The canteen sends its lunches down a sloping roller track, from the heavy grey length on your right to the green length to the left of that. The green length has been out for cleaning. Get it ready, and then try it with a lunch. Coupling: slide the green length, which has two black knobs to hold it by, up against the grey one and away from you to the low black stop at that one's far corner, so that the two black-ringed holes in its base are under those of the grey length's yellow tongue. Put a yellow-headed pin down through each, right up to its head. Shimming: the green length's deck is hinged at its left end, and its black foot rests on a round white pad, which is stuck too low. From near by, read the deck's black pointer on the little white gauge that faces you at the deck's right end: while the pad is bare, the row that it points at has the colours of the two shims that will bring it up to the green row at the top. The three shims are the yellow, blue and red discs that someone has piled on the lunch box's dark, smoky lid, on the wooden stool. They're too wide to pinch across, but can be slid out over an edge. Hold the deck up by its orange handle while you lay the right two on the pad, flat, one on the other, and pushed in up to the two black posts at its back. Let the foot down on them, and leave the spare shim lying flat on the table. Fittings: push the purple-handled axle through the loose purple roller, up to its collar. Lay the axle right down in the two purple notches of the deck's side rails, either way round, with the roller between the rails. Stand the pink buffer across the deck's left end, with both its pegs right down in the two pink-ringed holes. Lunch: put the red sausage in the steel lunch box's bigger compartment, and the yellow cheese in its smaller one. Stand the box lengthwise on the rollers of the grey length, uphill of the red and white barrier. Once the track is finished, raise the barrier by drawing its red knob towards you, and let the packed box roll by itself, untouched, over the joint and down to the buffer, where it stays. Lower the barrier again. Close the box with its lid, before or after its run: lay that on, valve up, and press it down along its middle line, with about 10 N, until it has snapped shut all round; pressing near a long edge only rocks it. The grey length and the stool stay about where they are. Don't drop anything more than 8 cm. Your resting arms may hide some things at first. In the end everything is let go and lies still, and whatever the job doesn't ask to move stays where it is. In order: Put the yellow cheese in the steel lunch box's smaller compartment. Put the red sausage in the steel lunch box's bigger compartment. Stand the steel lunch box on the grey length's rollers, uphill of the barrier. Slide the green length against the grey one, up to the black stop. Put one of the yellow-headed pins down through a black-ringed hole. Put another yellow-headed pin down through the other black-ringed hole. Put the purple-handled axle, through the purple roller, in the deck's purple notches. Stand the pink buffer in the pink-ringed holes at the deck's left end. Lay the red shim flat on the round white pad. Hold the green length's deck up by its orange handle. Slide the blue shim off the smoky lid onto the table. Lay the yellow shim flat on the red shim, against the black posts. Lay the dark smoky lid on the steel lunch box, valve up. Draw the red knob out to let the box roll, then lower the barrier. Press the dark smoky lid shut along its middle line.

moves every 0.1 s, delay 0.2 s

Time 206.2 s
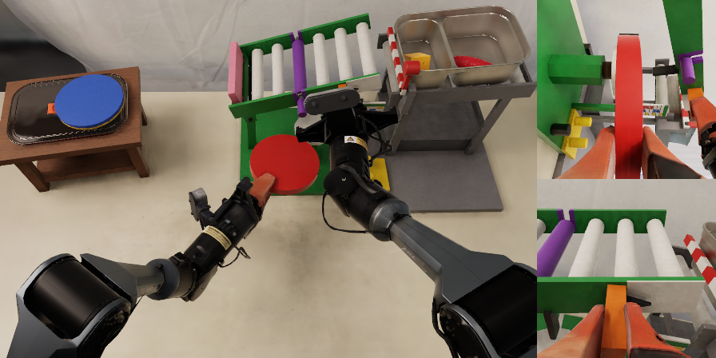C559 R534655380505525597596471503015 L500679352556507583505400505016

R500502500 L500495500
R500502500 L500497500
R500502500
R500502500
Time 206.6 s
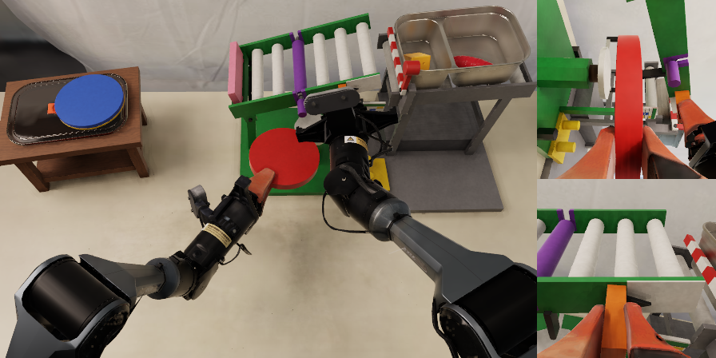C559 R534655380505525597596471503015 L500676353555504583503400502016

R500502500
R500502500
R500502500 L507506511501500499490
R500502500 L514512522502500498490
R500503500 L518516528
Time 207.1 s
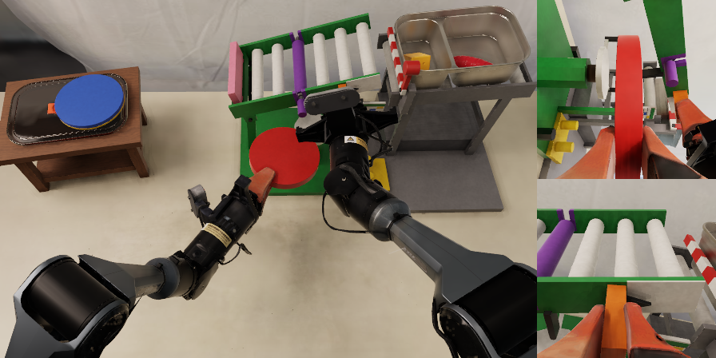C559 R534655380505525597596471503015 L500676353555503584502400502016

R500502500 L518519528501501499490
R500502500 L518518527
R500502500 L517518527
R500502500 L515517526
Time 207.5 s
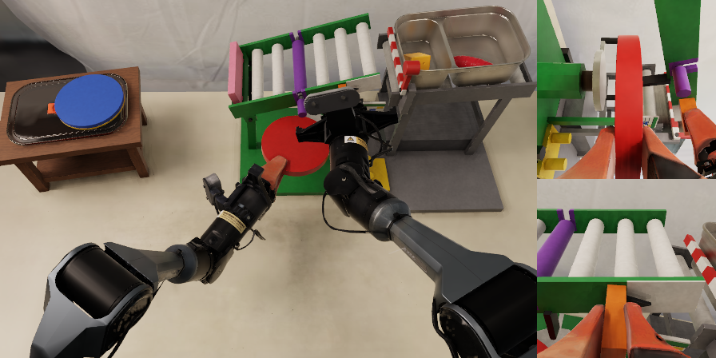C559 R534655380505525597596471503015 L507679362555498583500400498016

R500502500 L513516523498500501490
R500502500 L510514518
R500502500 L508512515
R500503500 L506510513
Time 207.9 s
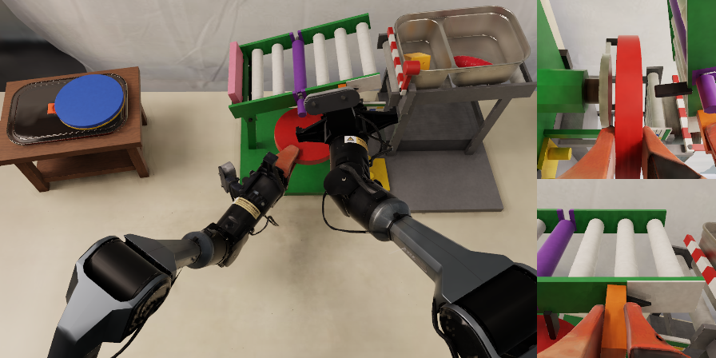C559 R534655380505525597596471503015 L512682370555497583499400497016

R500503500 L505508512
R500502500 L504507510
R500502500 L503508509
R500502500 L502508509
